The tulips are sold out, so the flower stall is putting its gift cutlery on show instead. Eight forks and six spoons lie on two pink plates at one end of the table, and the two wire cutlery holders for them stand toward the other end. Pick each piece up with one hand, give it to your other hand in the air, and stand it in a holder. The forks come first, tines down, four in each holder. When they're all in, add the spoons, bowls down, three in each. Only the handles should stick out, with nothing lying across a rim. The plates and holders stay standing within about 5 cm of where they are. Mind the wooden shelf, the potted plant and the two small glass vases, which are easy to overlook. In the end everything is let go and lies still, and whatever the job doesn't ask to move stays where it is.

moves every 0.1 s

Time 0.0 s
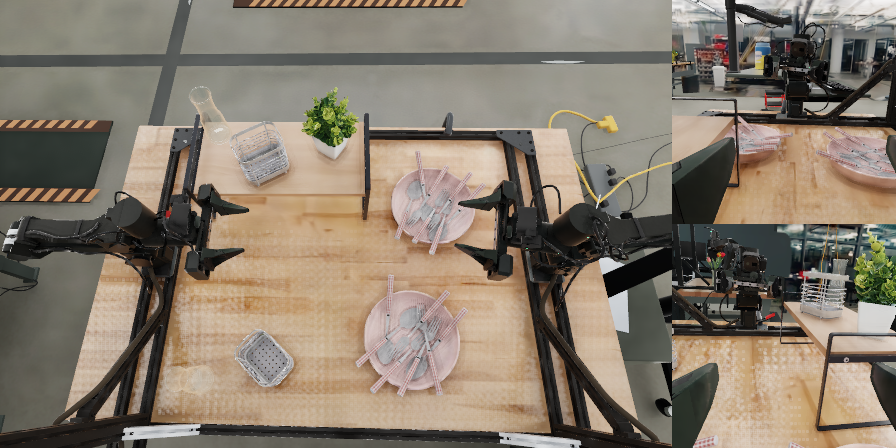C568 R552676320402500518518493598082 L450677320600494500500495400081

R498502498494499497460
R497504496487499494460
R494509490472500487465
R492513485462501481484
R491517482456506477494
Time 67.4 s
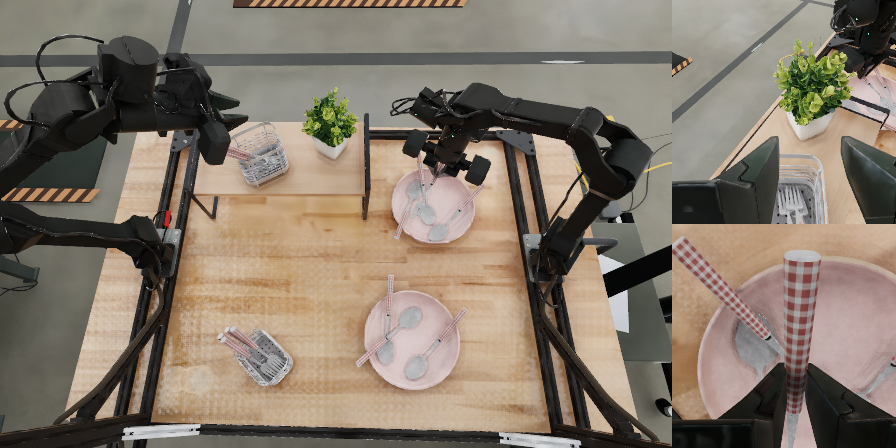C568 R550704363494600501592506461009 L455638358575552541548499412033

R452452462509452517491 L534497463503518491500
R451452459511450518491 L542500454504522488500
R451452456514450519491 L545503448504523486500
R452451455517451520491 L543503446504522485500
R455450454520453520491 L539503445504520485500
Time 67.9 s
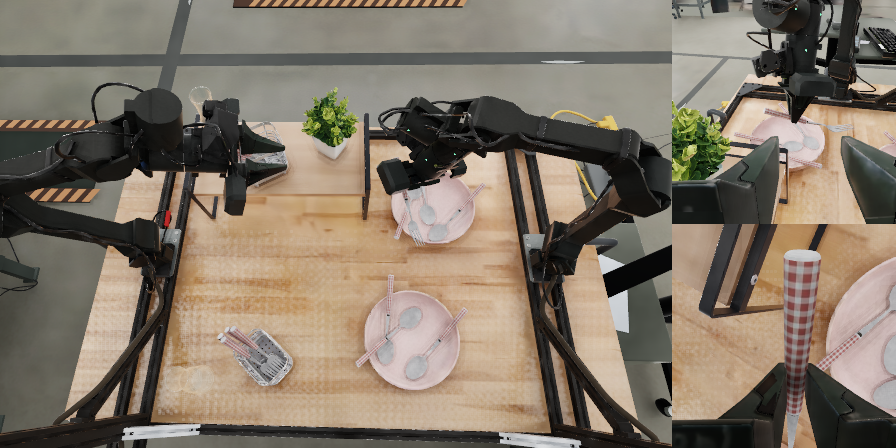C568 R528683344463593504586532539009 L473639336593533514516498401033

R456448453521454521491 L536505445503518485500
R459448453526455521491 L535505461502512489500
R461449454530455522491 L536505476501507494500
R469458461531462519491 L539505491500502498500
R476465470530470515491 L542506497
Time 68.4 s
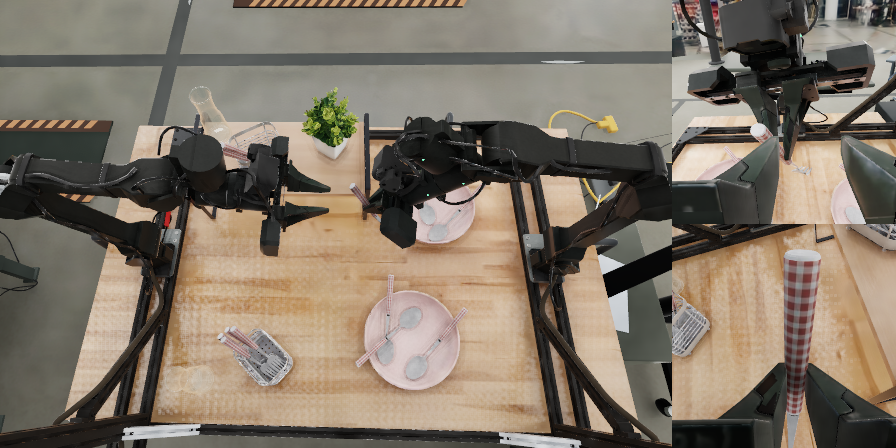C568 R506658320429571500514514598009 L494642318598518496496500400033

R486480482519483509491 L533505500
R494490492509492504491 L523504500
R499498499 L511502501
L504500501
hold
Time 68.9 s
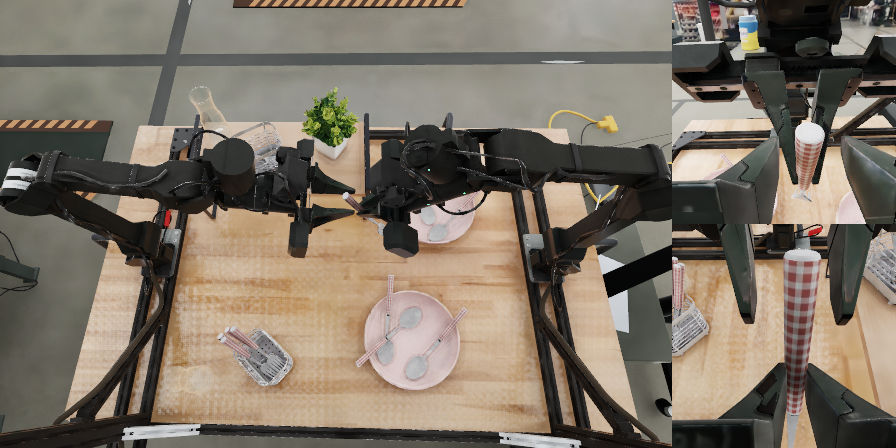C568 R504654317425566501503501600009 L502643318598518497497500400033

hold
hold
L501500502500500500467
L501500502500500500467
L501499502500500500479
L501499500500500500490
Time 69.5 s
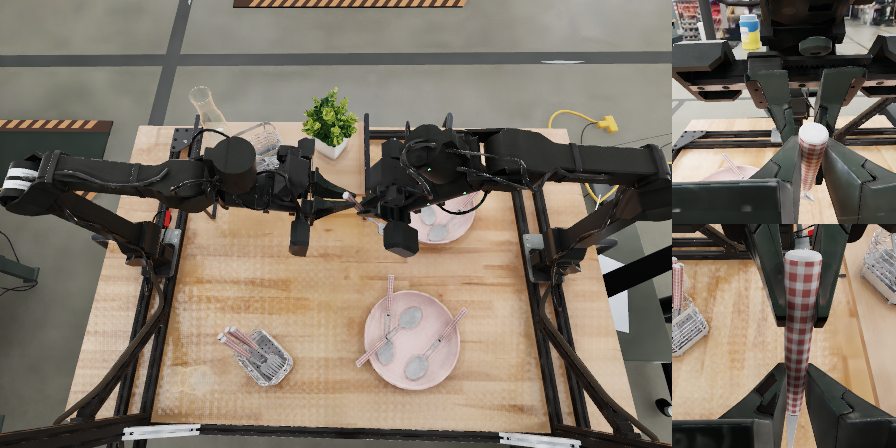C568 R504654317425566501503501600009 L502643319598518497497500400011

L500500500500500500490
L500499500500500500490
hold
hold
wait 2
R500500499500500500525
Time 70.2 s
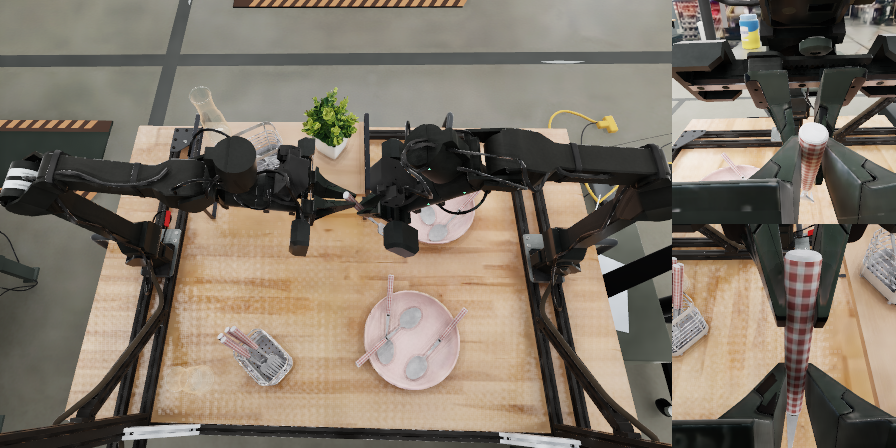C568 R504654317425566501503501600011 L502643319598518497497500400011

R500499500500500500525
R507494499500500500520 L498499500
R514487499 L496499500
R519484500 L482489505499499500490
R520483501 L468479510
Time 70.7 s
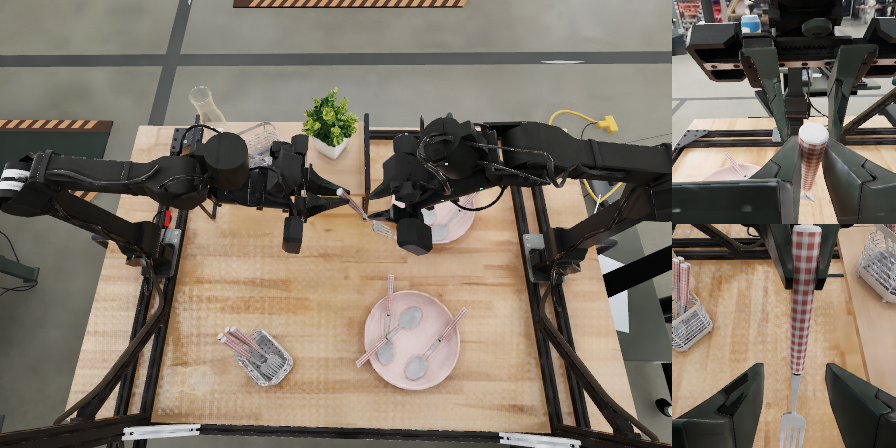C568 R508650317425566501503501600033 L499642319598518497497499400011

R518497505504498497500 L458466521497495501490
R515509508507496494500 L455458528495493501490
R514529514512492489500 L451456532494490501490
R515540518515489485500 L450458533494489500490
R517549521517485483500 L447461531495487500490
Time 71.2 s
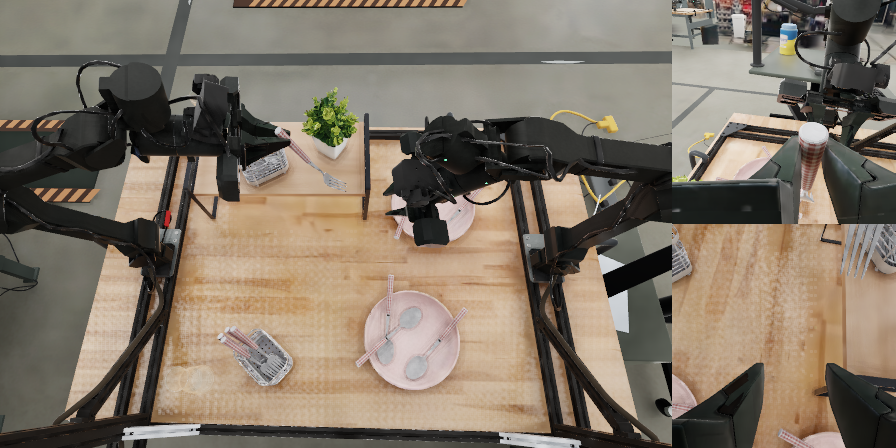C568 R517659323437577504488485598033 L475620336597519511513490401011

R518551523517484482500 L445462531496485499490
R519554523516483482500 L442465530500481499490
R520552523514482482500 L441469532503479500490
R521552523512481482500 L447479530505479504490
R521551522512480483500 L453486528507480507490
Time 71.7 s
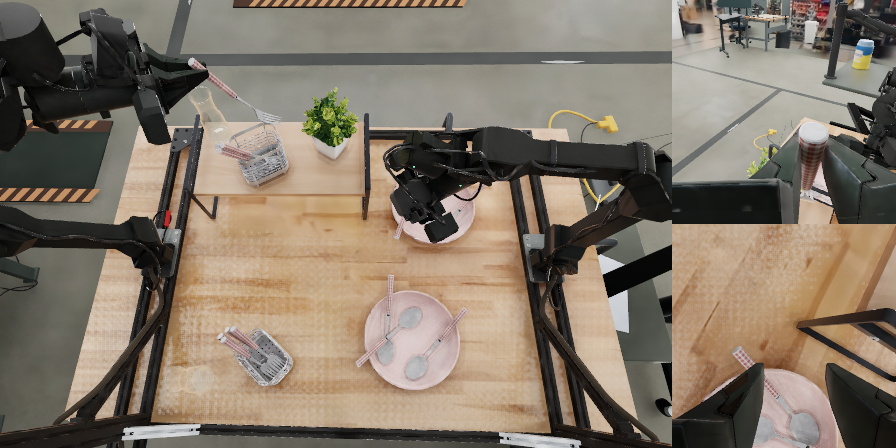C568 R527686334461592509452472583033 L448604352588520542544494411011

R523552521511477484500 L475503521503486510490
R523551521510475484500 L493516517498492512490
R520544519508474487500 L511534515492497515490
R517536516506474490500 L521547517489499517490
R512523511504481494500 L518541512491500513490
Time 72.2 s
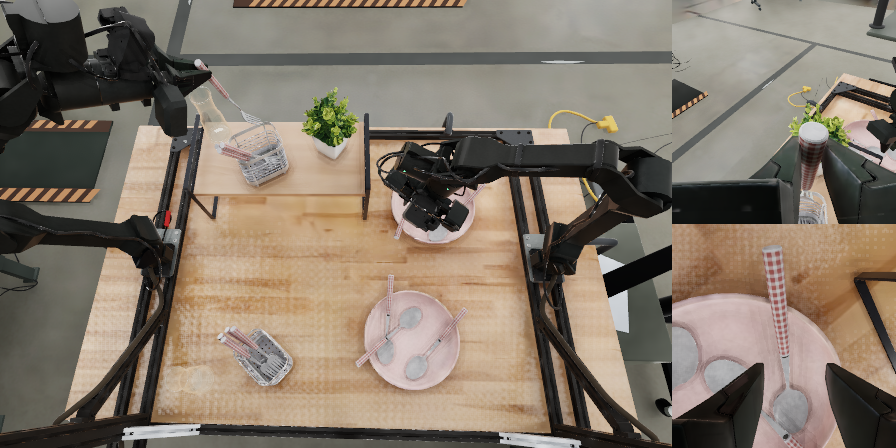C568 R537707343478597509417476550033 L448617360576542549554500416011

R507514505503488497500 L511528507495500508490
R502506502501496499500 L504512503498500503490
R501503501 L501504501
hold
hold
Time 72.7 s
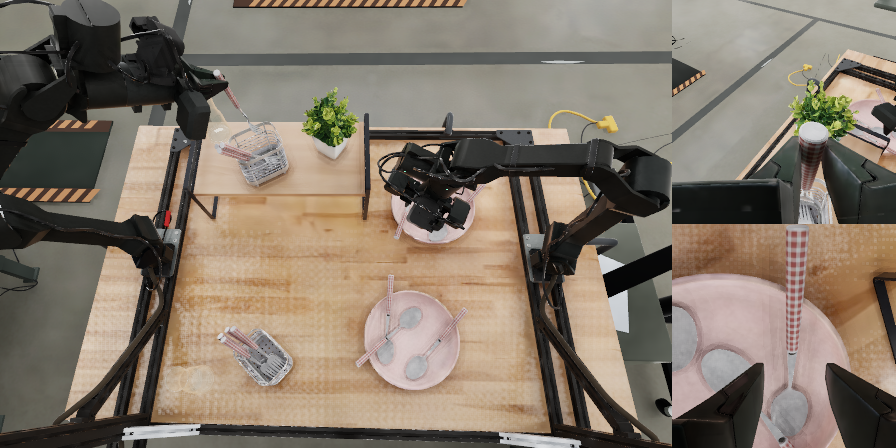C568 R538710344479597509413477544033 L450623362574548547554500416011

hold
R500502500500500500495 L502505501500500501490
R498505500500500500495 L504511503
R497512502 L507524506498500502490
R496517503 L509534508498500503490
R495521503 L509540507498500504490
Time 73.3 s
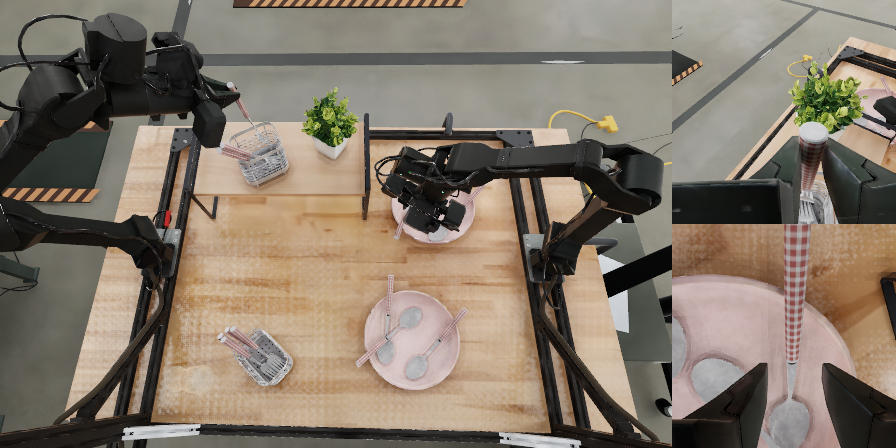C568 R537715345479597509413477544029 L453633364572552546554499416011

R495523502 L507540505498500503490
R496520502 L504532503
R496515501 L502526502
R497510501 L501518501
R498508501 L500515500500500501490
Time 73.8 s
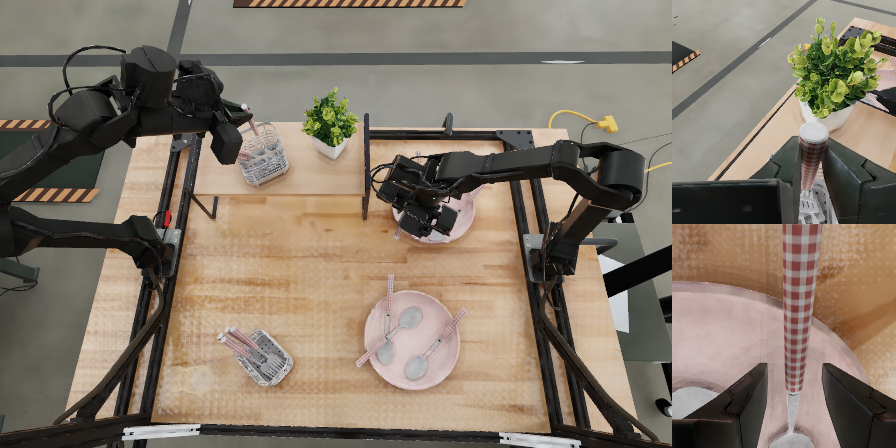C568 R535723346479597509413477544029 L454647365571554545554499416011

R500504501 L500508500
L500503500
hold
hold
R500500500501501500471 L500500500500500500524
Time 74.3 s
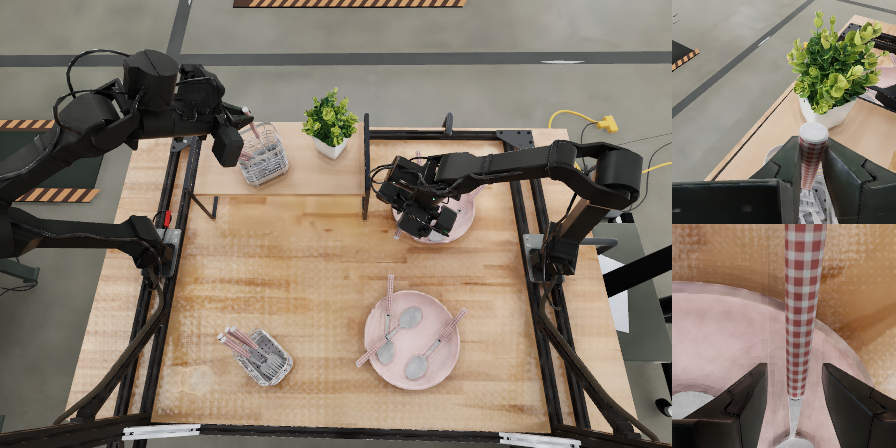C568 R535723346479597509413477544022 L454648365571554545554499416012

R500499500501501500471 L500500500500500500524
R500500500500500500484 L500500500500500500519
R499500500500500501492
R498492499500500501492 L497490498
R499484498500500500492 L494480496
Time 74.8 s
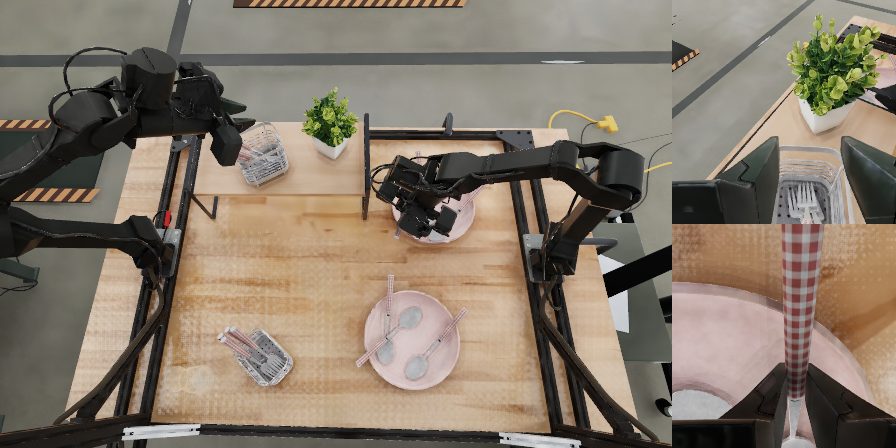C568 R535722346479597509413477544009 L454646365571554545554499416033

R497467496500501501492 L494472492
R495456495500502502492 L496473489500502499500
R483446486496512509492 L514482476502511495500
R473443478492521515492 L531493464503518491500
R467442471488526520492 L546501450504524487500
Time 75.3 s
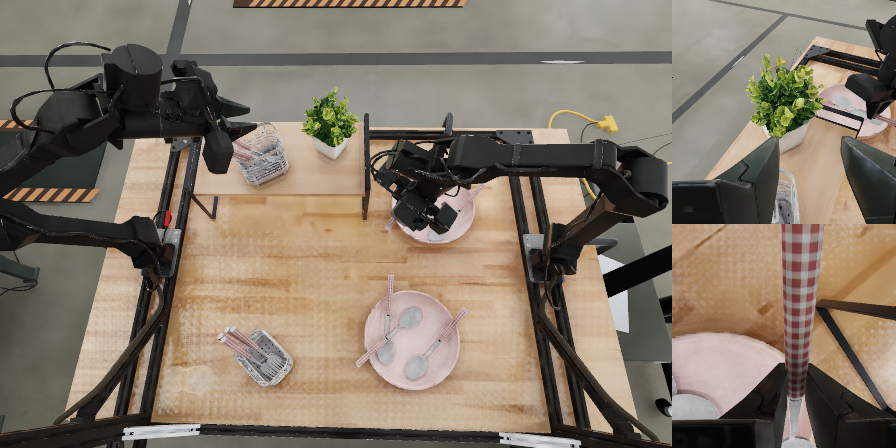C568 R527698339467594508428469562009 L461637353582546534539498408033

R466443469486526521492 L550502443505526485500
R467443468483526522492 L549505438505525483500
R468442468480525522492 L545505436504523483500
R471442469476526521492 L541505446502518486500
R473443469473527520492 L538505458501513489500
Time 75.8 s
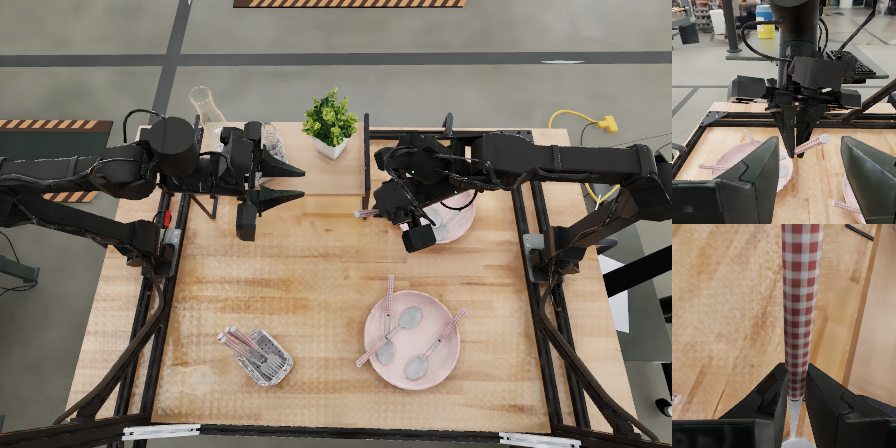C568 R511669324437578502476478594009 L483640323598521500500499400033

R480455476475525515492 L543507479501506494500
R486467482478522511492 L548507492501502498500
R493482491487513506492 L539506500
R496493495494506502492 L528505500
R498499500 L514503500
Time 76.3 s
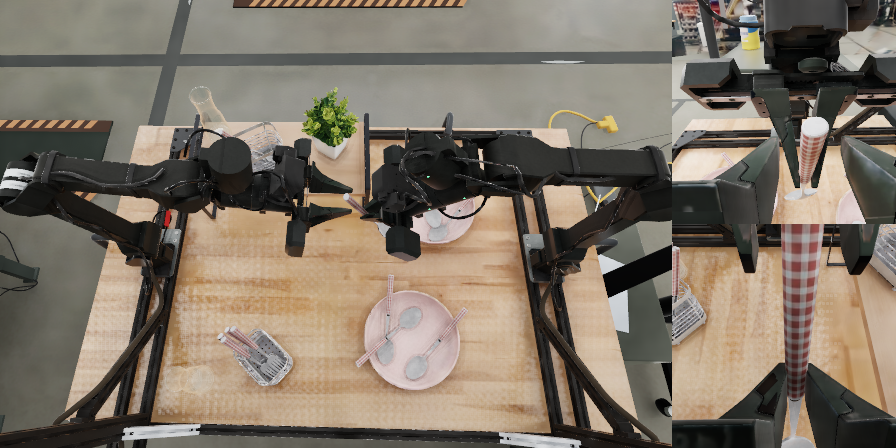C568 R505658317427569502503501600009 L501643318598518497497500400033

L504501501
L500499500
hold
hold
hold
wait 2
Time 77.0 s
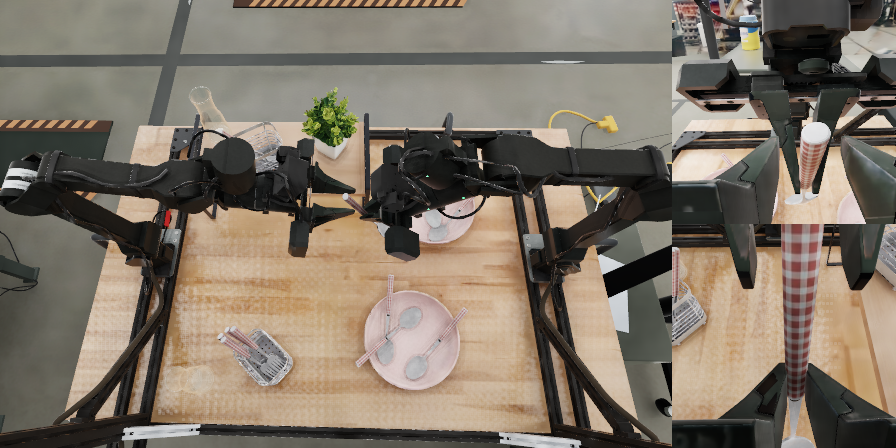C568 R505658317427569502503501600009 L502643318598518497497500400033

L500499500499500500467
L501499500500500500467
L501498500500500499479
L500499500500500499490
L500500500500500500490
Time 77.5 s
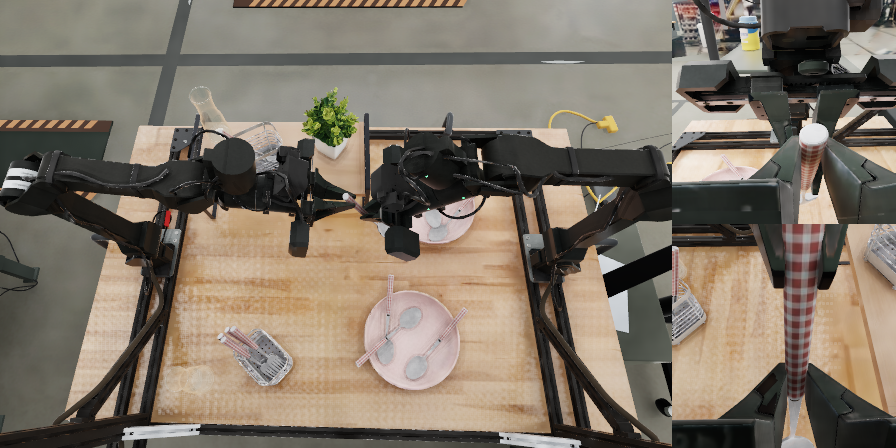C568 R505658317428569502503501600009 L502643318598517497497500400011

L501500500500500500490
hold
hold
hold
R501500499500499500526
R501499500500500500526
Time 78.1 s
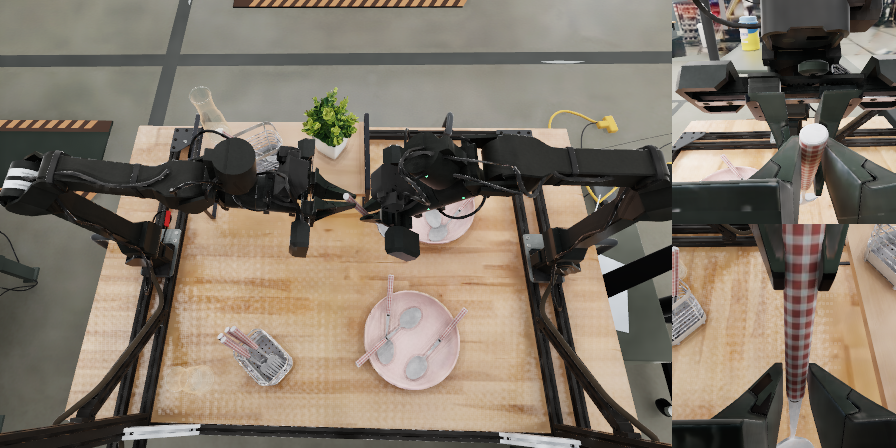C568 R505658317427569502503501600021 L502643318598517497497500400011

R510490500500500500520 L497499499
R520481500 L495498499
R522482502499501500500 L479493491500502501490
R520488505499502499500 L464488483500504501490
R518508517496509492500 L452489465500508502490
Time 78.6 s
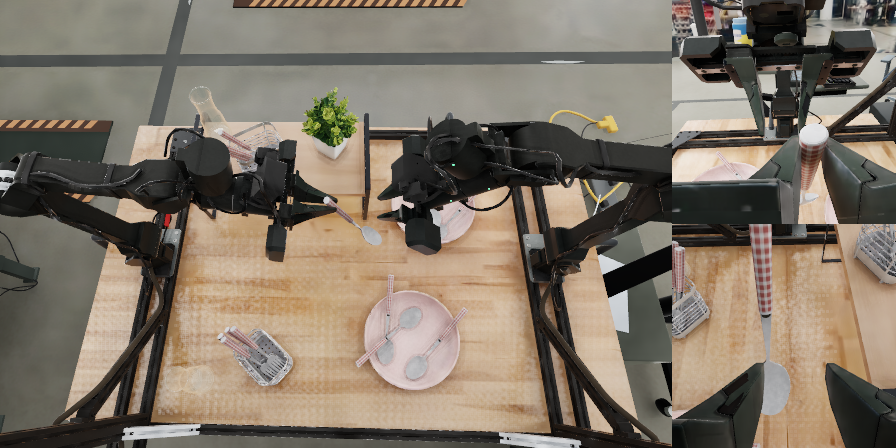C568 R513652319429570502506502600033 L492639313598518493493500400011

R519524529493515486500 L449491451501512503490
R521539540491522481500 L446494444501516503490
R523546545490525480500 L445496445501518502490
R525550547489528479500 L443498447500521501490
R526549546489529480500 L442499448500523501490
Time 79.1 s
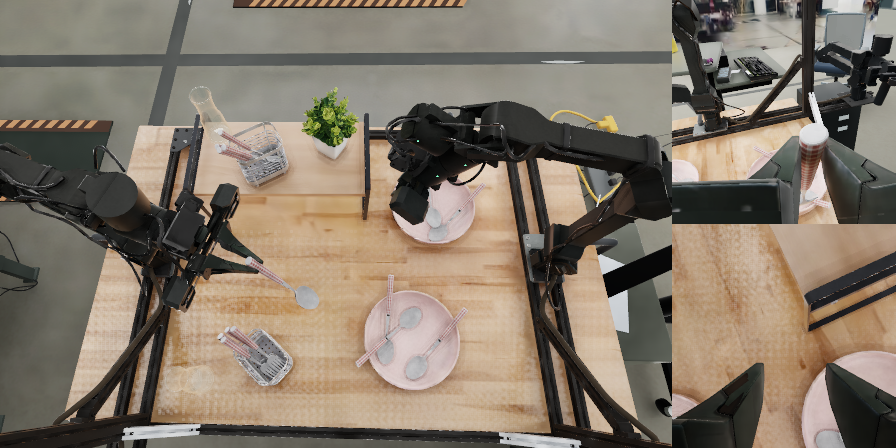C568 R524673339458590512546510588033 L464636286591521464463501407011

R527549545489529482500 L444501452500525501490
R528548546490530483500 L446503455500525502490
R530547545491531484500 L467513465503518506490
R531546544491532485500 L487521473506512509490
R530545541490535488500 L509538479510505514490
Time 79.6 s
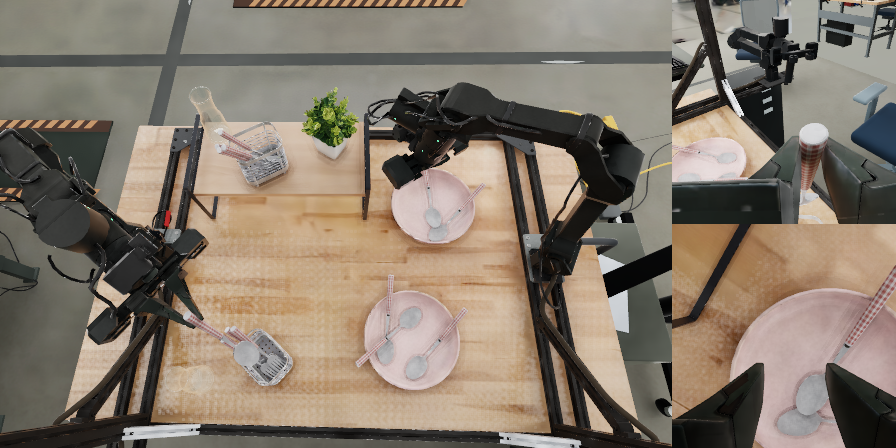C568 R539697361491599509587504549033 L447641268573531439436500424011

R528542539489537491500 L520550478513502517490
R521530527491528495500 L518543485510500513490
R513519517493519497500 L511531491507500508490
R505508507497508499500 L504514497503500503490
R502502503499503500500 L501506499
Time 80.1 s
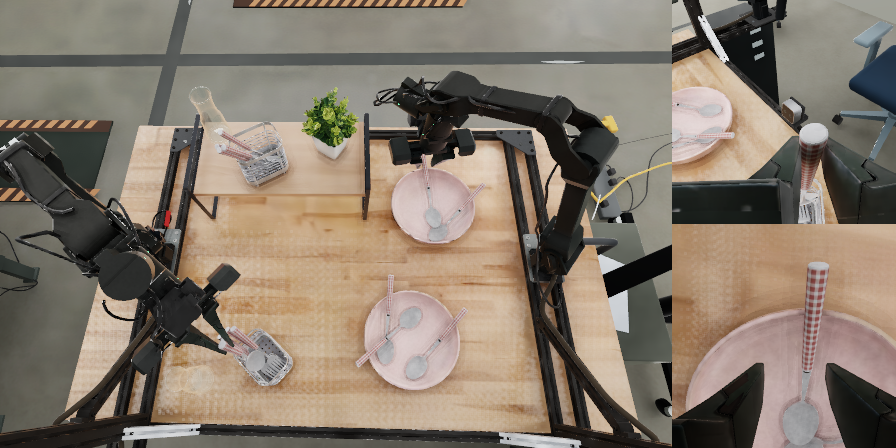C568 R547708371500600498599500514033 L453658262565551444435500424011

hold
hold
hold
R503501499500500500495 L502505499
R505504499500500500495 L504510497
R508511498 L507523494501500501490
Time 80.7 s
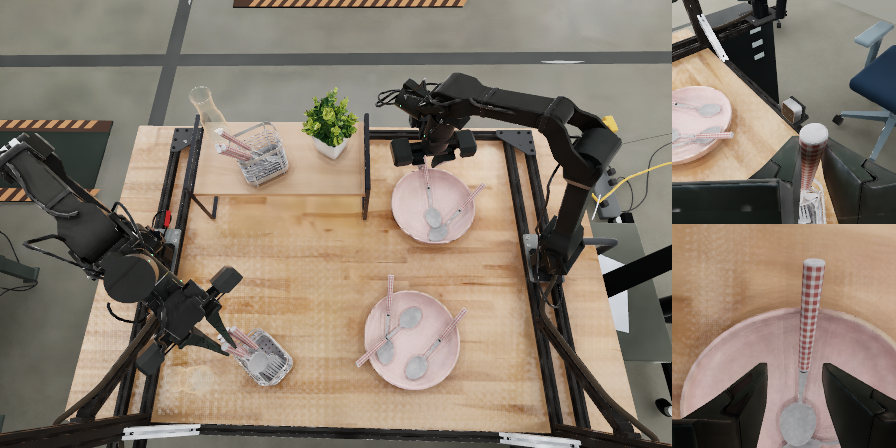C568 R548710371500600499599500514029 L454661262565551444435500424011

R511516498 L509533492501500502490
R509521498 L508538493
R504523499 L505538494501500502490
R500520500 L503531497
R500518499 L502525499
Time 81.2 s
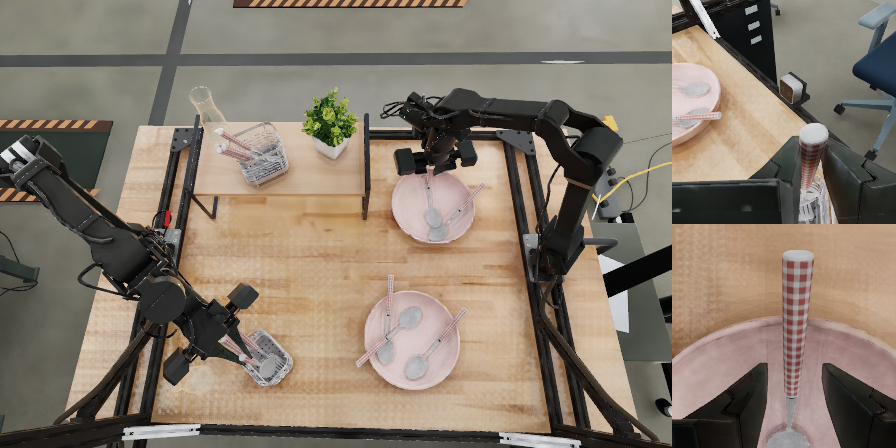C568 R551719371500600499599500514029 L456678259564553445435500424011

R500513499 L501518499
R501510499 L500515499501500501490
R501505500 L499508500
R500502499 L500503500
hold
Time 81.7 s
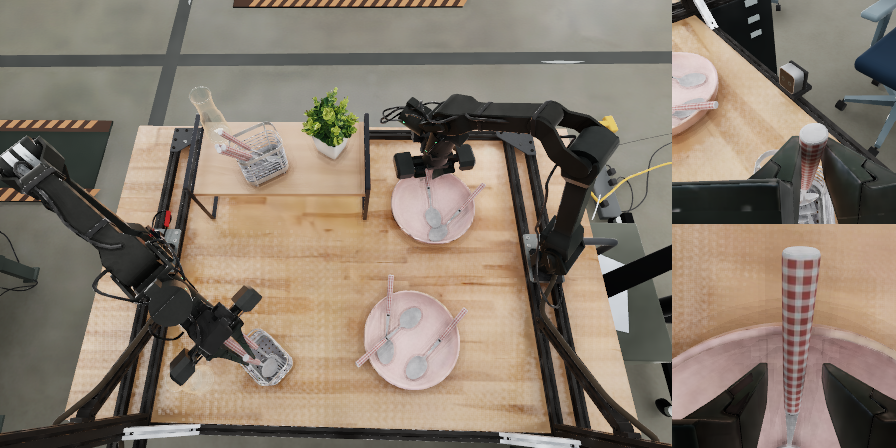C568 R551722370500600499599500514029 L456683259564554445435500424011

hold
hold
R500499500500501500471 L499500500500501500524
R500499500500501500471 L499500500500501500524
R500500500500500500484 L500500500500500500519
R499500500500500500491
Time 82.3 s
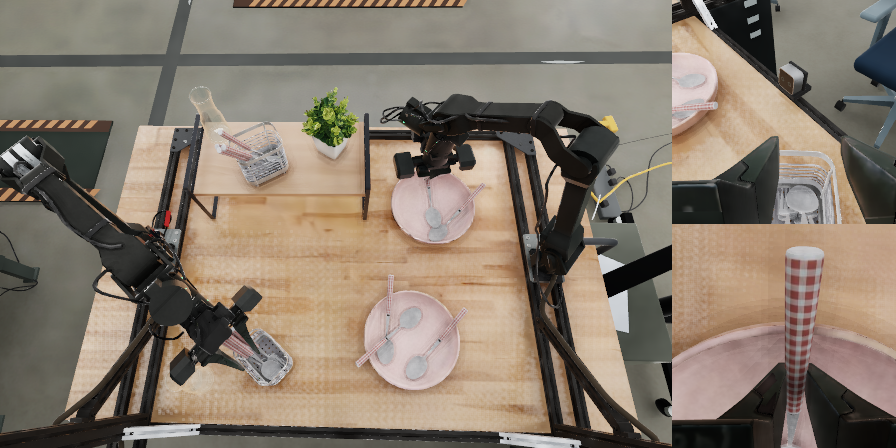C568 R551722370500600499599500514009 L456682259564554445435500424033

R500491501500500500491 L497490502
R500481502500501500491 L495480504
R497467503501499501491 L495470510499499499500
R495459501501497501491 L497467515499497499500
R481453486503486506491 L513466532497489496500
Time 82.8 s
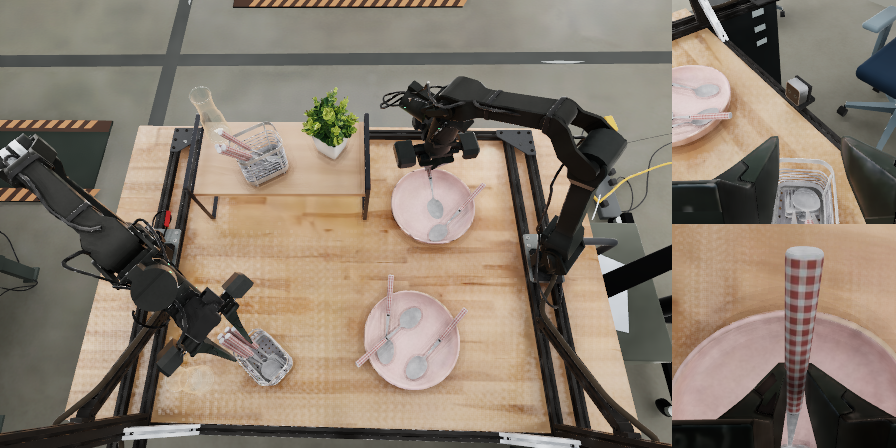C568 R549709371498600500599502517009 L456671264567552447438500422033

R467452470504476511491 L528465547495483493500
R458453459506469515491 L535466557494479490500
R457454455508468516491 L535465560495478489500
R458454452510467518491 L533465563496478488500
R458453451511467519491 L530464565496478488500
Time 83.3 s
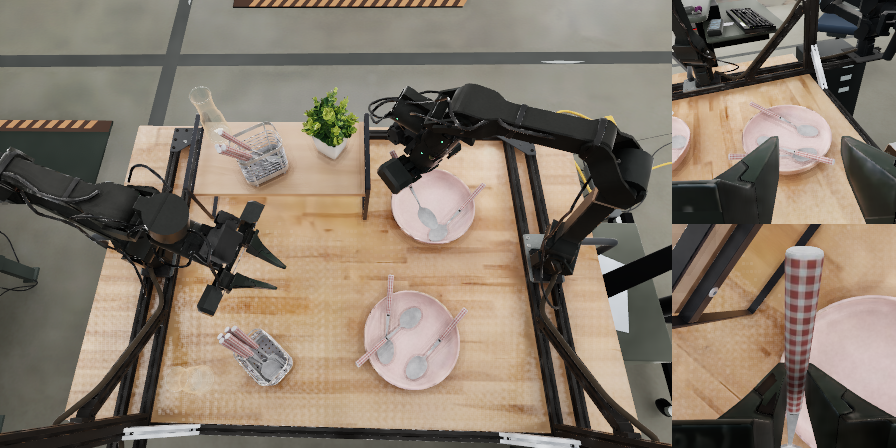C568 R528685350470595505573519566009 L473653293590535472470500405033

R460452451511468520491 L527465566497479487500
R461452451512469521491 L525466566498480487500
R463451449515470522491 L525475551499486490500
R465450449517470523491 L527483536499490493500
R471456455518474520491 L536496517500495496500
